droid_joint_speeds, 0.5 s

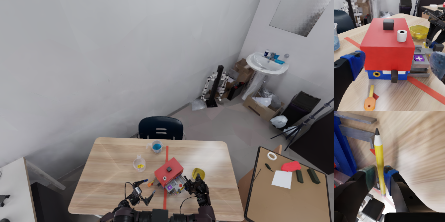R joints 7 22 -8 75 72 -35 -50, 275 -138 38, 23 44 -87, -67 -58 -47, 8. L joints 3 -44 40 76 -18 -17 -49, 240 96 149, 66 -75 -1, -75 -66 0, 80. Camera -66 -15 1238, 67 3 -74, 5 -100 1

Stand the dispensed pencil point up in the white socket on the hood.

[-0.59, 0.14, 0.40, 0.90, -0.14, 0.20, -0.08, 1.00, 0.00, 0.00, 0.00, 0.00, 0.00, 0.00, 0.00, 0.12]
